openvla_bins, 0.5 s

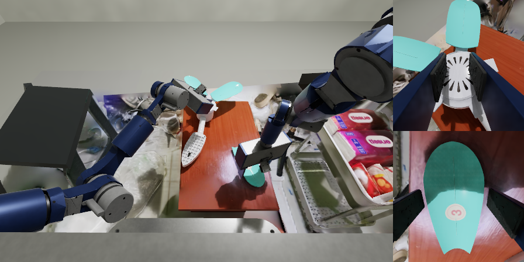R 203 142 681, 0 63 78, -95 24 -20, 86. L 41 -132 792, 48 -6 87, 70 63 -34, 28. Base. Camera 640, 1 -63 -77

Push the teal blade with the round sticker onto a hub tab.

130 129 129 129 128 129 255 128 128 128 128 128 128 87 128 128 128
